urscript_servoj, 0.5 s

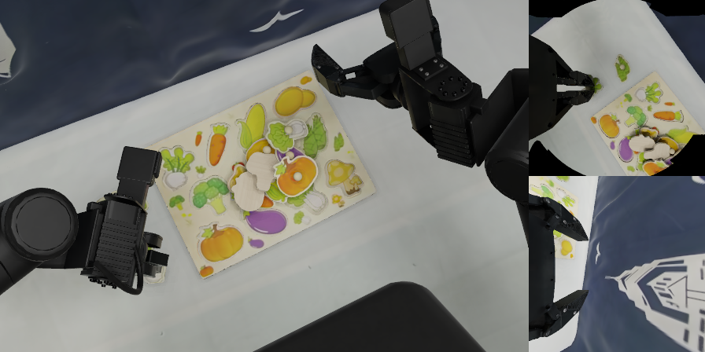R joints 1 -17 -8 -143 -48 83 -25, 473 -220 204, 79 12 -60, 15 -99 1, 108. L joints -73 47 -102 -108 132 50 60, 305 154 33, 0 1 -100, -51 -86 -1, 12. Camera 141 32 1088, 20 -8 -98, -36 -93 0
servoj([0.0119, -0.2952, -0.1451, -2.4914, -0.8319, 1.4414, -0.4329]) # right
rq_move(0) # right
servoj([-1.2770, 0.8136, -1.7724, -1.8859, 2.3010, 0.8665, 1.0420]) # left
rq_move(226) # left

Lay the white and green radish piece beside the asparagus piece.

servoj([-1.2243, 0.8038, -1.7472, -1.8553, 2.2594, 0.8718, 1.0292]) # left
rq_move(255) # left
